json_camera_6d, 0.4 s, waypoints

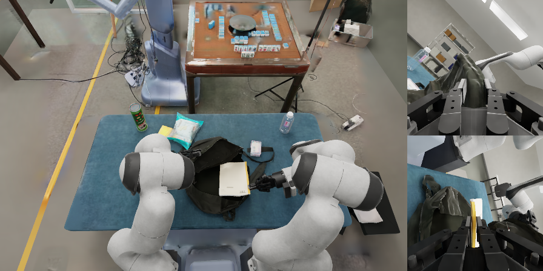R 234 247 1125, -95 29 13, -31 -69 -65, 7. L -30 84 1109, 97 -21 -14, -9 23 -97, 26. Camera 1226, 0 -54 -84
{"right": {"position": [0.234, 0.247, 1.125], "rotation": [0.099, 0.658, -0.746, -0.307, -0.693, -0.652], "gripper": 0.007}, "left": {"position": [-0.030, 0.084, 1.109], "rotation": [-0.235, -0.950, -0.203, -0.087, 0.229, -0.970], "gripper": 0.026}}

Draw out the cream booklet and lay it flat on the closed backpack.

{"right": {"position": [0.299, 0.236, 1.116], "rotation": [0.160, 0.743, -0.650, -0.332, -0.580, -0.744], "gripper": 0.000}, "left": {"position": [-0.030, 0.084, 1.109], "rotation": [-0.234, -0.951, -0.202, -0.087, 0.228, -0.970], "gripper": 0.000}}
